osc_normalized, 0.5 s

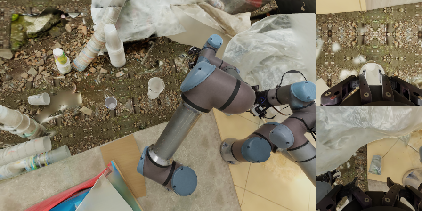R 231 -273 334, 18 6 -98, -98 6 -17, 88. L 573 -204 111, 0 0 -100, 14 99 0, 39. Camera 173 378 1125, 21 -24 -95, -33 -93 16

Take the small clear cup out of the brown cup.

[-0.001, -0.001, -0.002, 0.000, 0.000, 0.000, -1.00, -0.047, 0.089, 0.654, 0.007, 0.006, -0.002, -0.82]
